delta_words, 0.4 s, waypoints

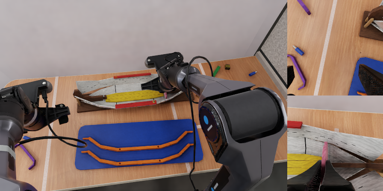R 76 579 436, 1 87 49, 99 -8 13, 5. L -289 525 259, -17 94 29, 93 6 36, 97. Camera 646, 0 83 56, 100 0 0

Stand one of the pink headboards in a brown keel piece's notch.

R right 8 down 7 away 1 tipnear 1 tipleft 6 close 5 L tipaway 0 open 1
